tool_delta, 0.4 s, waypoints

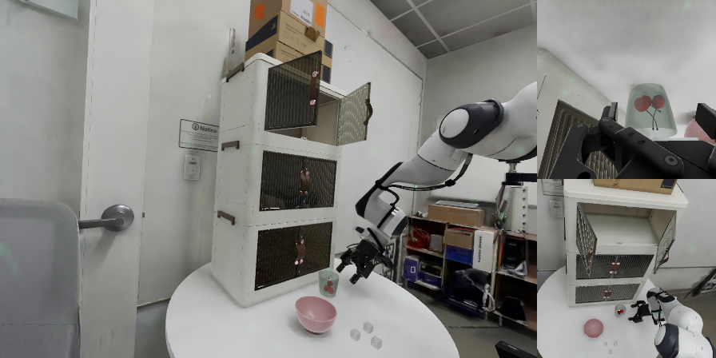R 319 380 825, -65 74 -15, 22 0 -98, 89. Camera 442, 0 2 100, 100 -7 0

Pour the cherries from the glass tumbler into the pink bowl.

R496502518500501500501
